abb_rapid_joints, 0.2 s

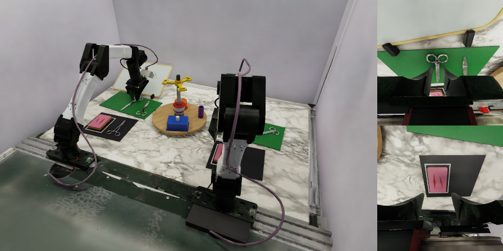R joints 15 74 48 -46 4 11, 229 -248 92, 32 2 -95, 6 -100 0, 81. L joints 0 142 125 -66 1 8, 476 310 28, 12 -1 -99, -14 -99 0, 31. Camera -473 -370 673, 75 29 -59, 37 -93 0
T_ROB_R: MoveAbsJ [15.1,73.7,48.4,-46.4,3.7,10.9], vmax, fine, tool0;
T_ROB_R: g_MoveTo 80.6;
T_ROB_L: MoveAbsJ [-0.2,142.0,124.9,-65.6,0.8,8.2], vmax, fine, tool0;
T_ROB_L: g_MoveTo 30.5;

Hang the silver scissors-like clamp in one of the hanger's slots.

T_ROB_R: g_MoveTo 81.2;
T_ROB_L: MoveAbsJ [-0.3,143.4,124.2,-65.6,0.5,8.8], vmax, fine, tool0;
T_ROB_L: g_MoveTo 30.4;
